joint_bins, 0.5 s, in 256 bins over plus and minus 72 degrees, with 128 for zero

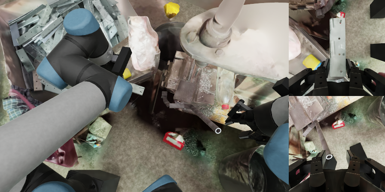R joints -215 -115 123 -91 -81 -7, 326 -223 248, 0 19 -98, -48 -86 -16, 43. L joints -195 -92 127 -127 -101 77, 422 177 133, -1 -20 -98, -100 4 0, 32. Camera 151 -6 759, 36 11 -93, 28 -96 0

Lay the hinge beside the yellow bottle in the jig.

128 128 128 128 128 128 128 105 127 133 118 141 38 0
